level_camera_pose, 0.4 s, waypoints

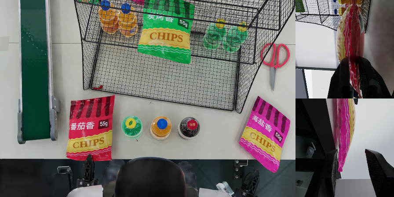R 330 970 -15, 44 0 90, 1 -100 0, 33. L -171 941 31, 5 -6 100, 0 100 6, 10. Camera 995, 0 97 22, 100 0 0
R582742246544500590501400500033 L457735258505494600500600506010

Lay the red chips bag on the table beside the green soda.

R583742246543499590501400499033 L457740256505499600501600501000
